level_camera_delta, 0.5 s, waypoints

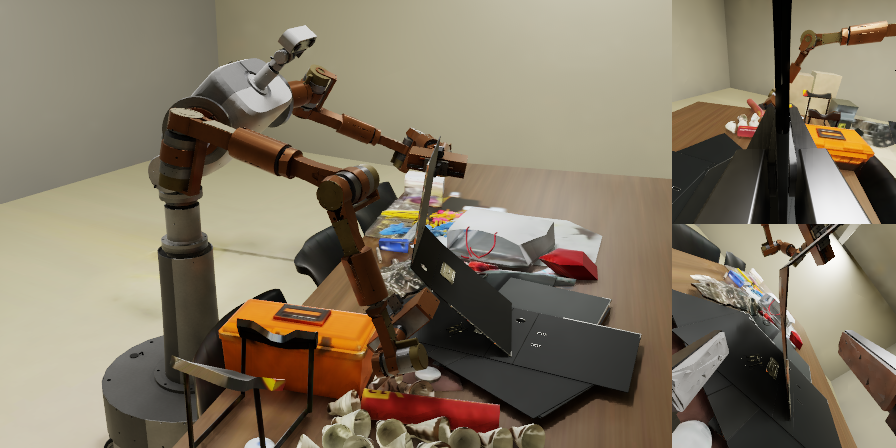R 176 703 1420, 33 0 94, 63 -74 -22, 69. L 252 503 1764, -23 1 -97, -97 -12 23, 2. Base. Camera 902, 0 34 94, 100 0 0

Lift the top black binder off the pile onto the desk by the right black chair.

R504513511500500500487 L496491502500505502498 B500500500
